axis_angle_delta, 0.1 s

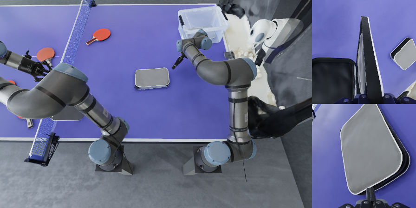R 662 -113 101, -44 62 -65, 71 -20 -68, 1. L 408 609 320, 5 -64 -77, 73 -50 46, 13. Camera -169 -3 1094, 46 2 -89, 1 -100 -1

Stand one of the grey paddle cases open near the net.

right position: 0.0 0.0 0.0; rotation: -0.62 0.78 -0.02 0.1; gripper: 0.0
left position: 1.1 1.3 -1.4; rotation: 0.24 0.97 0.02 3.7; gripper: 0.0
